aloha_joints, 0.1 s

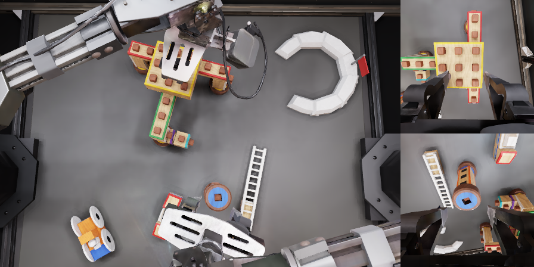R joints 15 27 -24 -13 96 -53, -52 -28 181, 23 -9 -97, 36 93 0, 55. L joints 25 34 -36 6 98 39, 232 38 175, 5 12 -99, 96 -27 1, 55. Camera 3 0 712, 14 0 -99, 0 -100 0
[0.438, 0.600, -0.635, 0.098, 1.704, 0.677, 0.98, 0.257, 0.478, -0.421, -0.228, 1.680, -0.932, 0.98]

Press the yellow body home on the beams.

[0.438, 0.597, -0.631, 0.100, 1.702, 0.677, 1.00, 0.257, 0.478, -0.421, -0.228, 1.680, -0.932, 1.00]
